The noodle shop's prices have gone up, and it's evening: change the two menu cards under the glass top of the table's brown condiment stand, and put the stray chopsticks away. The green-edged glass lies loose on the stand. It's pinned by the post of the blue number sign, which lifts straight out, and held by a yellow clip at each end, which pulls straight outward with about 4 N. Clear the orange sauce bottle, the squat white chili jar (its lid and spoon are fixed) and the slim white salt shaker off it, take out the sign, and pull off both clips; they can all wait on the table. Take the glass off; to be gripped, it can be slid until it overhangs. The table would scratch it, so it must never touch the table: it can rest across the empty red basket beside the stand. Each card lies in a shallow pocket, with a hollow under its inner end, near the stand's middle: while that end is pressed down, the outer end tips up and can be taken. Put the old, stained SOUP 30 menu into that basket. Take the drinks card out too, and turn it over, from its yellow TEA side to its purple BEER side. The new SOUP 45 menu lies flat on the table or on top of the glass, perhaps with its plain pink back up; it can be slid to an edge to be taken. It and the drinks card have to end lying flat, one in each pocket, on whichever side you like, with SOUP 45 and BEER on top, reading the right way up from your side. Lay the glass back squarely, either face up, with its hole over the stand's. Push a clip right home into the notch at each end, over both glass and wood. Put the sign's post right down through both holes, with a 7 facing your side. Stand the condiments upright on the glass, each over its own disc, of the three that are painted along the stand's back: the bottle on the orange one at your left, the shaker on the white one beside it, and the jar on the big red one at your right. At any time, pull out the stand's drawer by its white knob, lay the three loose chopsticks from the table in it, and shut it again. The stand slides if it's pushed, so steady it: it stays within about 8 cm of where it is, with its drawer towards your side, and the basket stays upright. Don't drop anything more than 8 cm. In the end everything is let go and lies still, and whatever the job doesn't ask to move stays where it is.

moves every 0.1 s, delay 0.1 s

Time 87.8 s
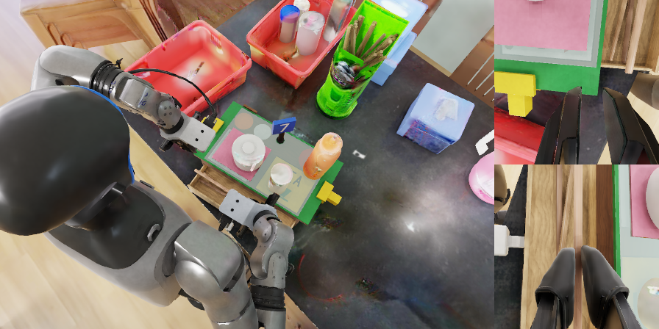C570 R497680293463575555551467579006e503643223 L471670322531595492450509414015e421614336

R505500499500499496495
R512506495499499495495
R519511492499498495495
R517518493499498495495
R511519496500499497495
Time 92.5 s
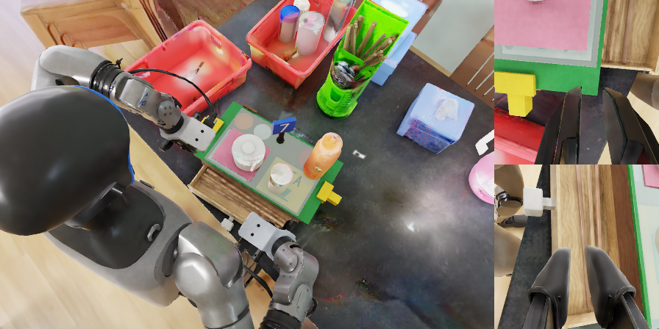C570 R504678278458574553558477578010e501631215 L471670322531595492450509414015e421614336

R503492471492510508500
R500494468490512510500
R494499470489515512500
R490503477490515512500
R484511486490516512491
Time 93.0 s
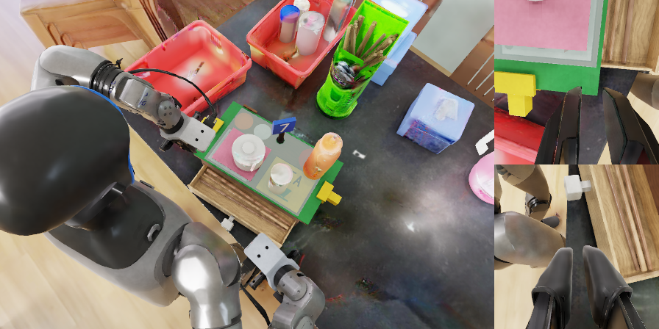C570 R503676264455575549573499569009e495623210 L471670322531595492450509414015e421614336

R478515493490516513491
R473521503490516512500
R471525508490515512500
R476521508493511509500
R477521509493509508500
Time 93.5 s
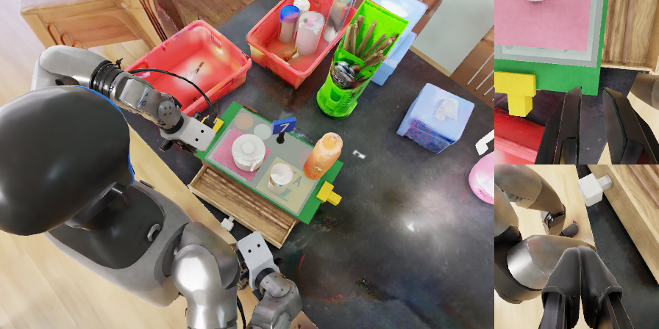C570 R493683265453572551585520550000e491625210 L471670322531595492450509414015e421614336

R477521511494508507500e501516506
R482516509495506505500e502513505
R483514507496505505500
R485512508497504504500
R485512509497504504500
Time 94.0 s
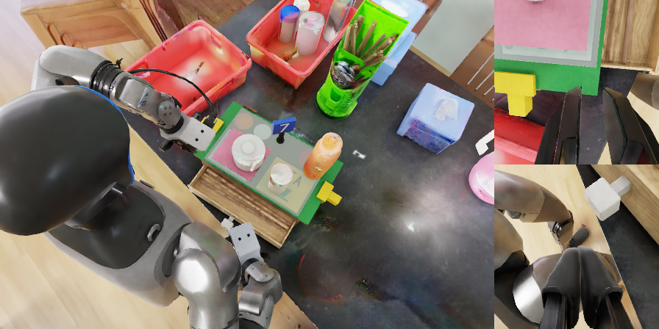C570 R486689271453571552587529539000e491632212 L471670322531595492450509414015e421614336

R489510503497502503500
R490508502497502503500
R491507503498502502500
R491507504498502502500
R492507503498501502500
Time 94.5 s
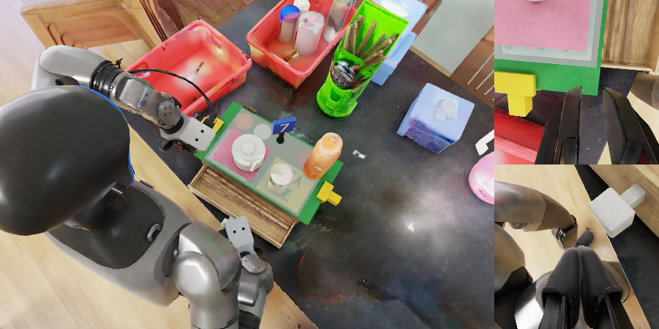C570 R483693274452571552587533535000e490637214 L471670322531595492450509414015e421614336

R492507502498501502500
R492506502498502502500
R492506502
R494504501
R495502500
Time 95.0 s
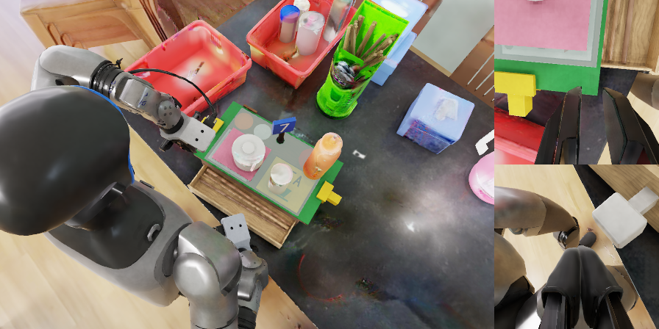C570 R481695276452571552588535532000e489639216 L471670322531595492450509414015e421614336

R496501499
R496501499
R497500500
R497500500
R497500500
R497500500
R497500500
R497500500
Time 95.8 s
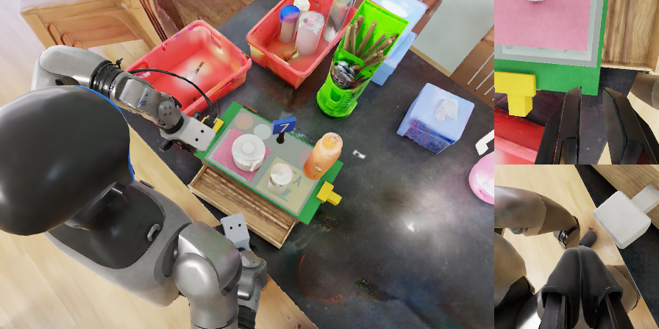C570 R480695276452571552588536532000e489639216 L471670322531595492450509414015e421614336

R498500500
hold
hold
R505500509
R511500518
R515500523
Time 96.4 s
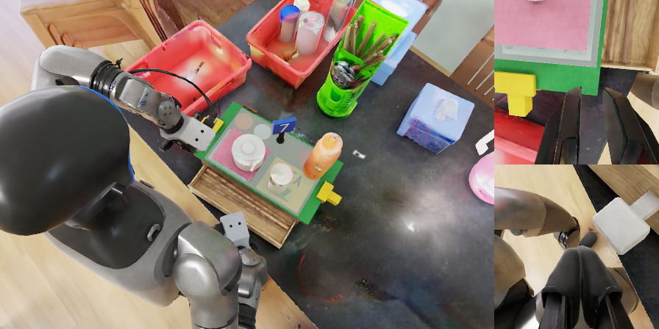C570 R481695278452571552587535533000e490641217 L471670322531595492450509414015e421614336

R516500522
R516500520
R514501517
R512501514
R508501508
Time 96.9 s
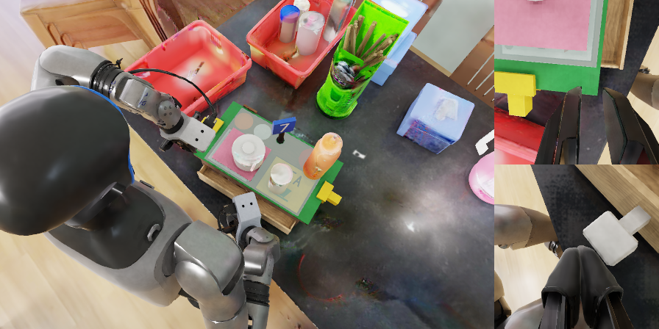C570 R487695288451570552587536534000e496649225 L471670322531595492450509414015e421614336

R508501506
R508500507
R509500509
R508500507
R507500507
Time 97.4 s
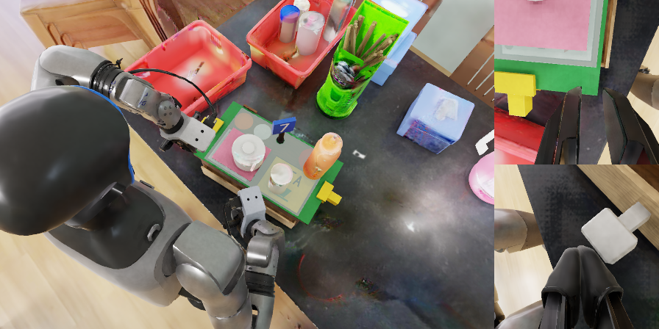C570 R489695291451571551587537533000e499651229 L471670322531595492450509414015e421614336

R507499507
R508499508
R506499506
R505499504
R504499503
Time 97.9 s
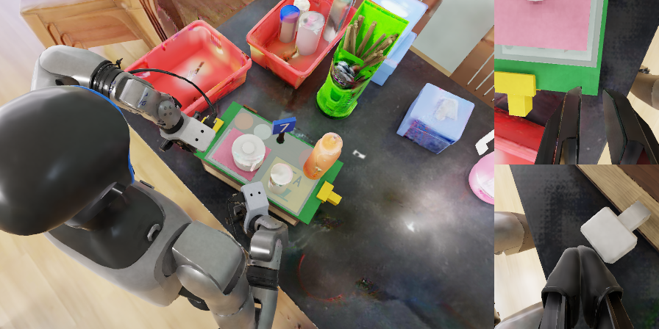C570 R491696293451571550587537533000e501652231 L471670322531595492450509414015e421614336

R504499503
R504499503
R504499503
R504499503
R504499503
R504498503
R504498503
R504498503
R504498503
R504498503
R504498503
R503498503
R503499503
R503499503
R503499503
R503499503
R503499503
R503499503
R503499502
R503499502
R503499502
R502499502
R501493490
R499487478
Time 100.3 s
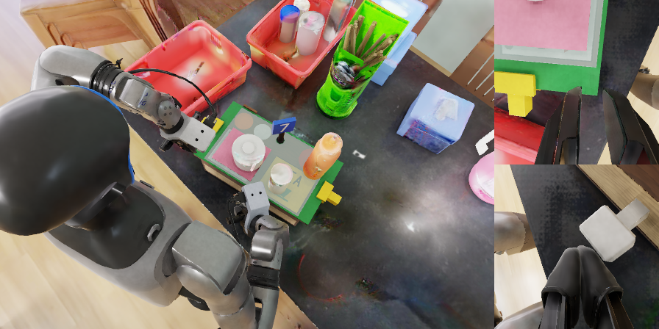C570 R491695292451571550587538532000e500651230 L471670322531595492450509414015e421614336

R500471468506499500514
R500460464510498502509
R507448470516498500521
R511443478521499499516
R519441486521501499526
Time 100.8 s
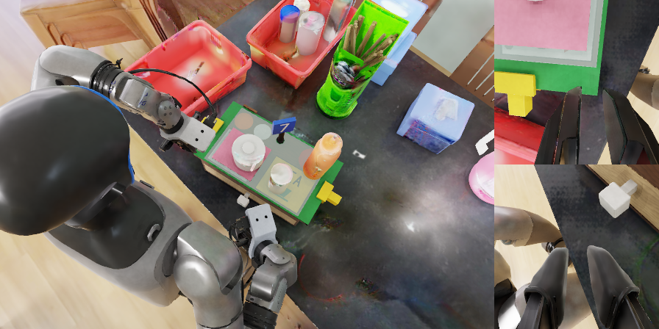C570 R495681280454565561589530535019e494639216 L471670322531595492450509414015e421614336

R526442490520504498518e488475486
R533445497516507498525e501480492
R538448501514510500517
R542453508511513500524
R545458512508516501516
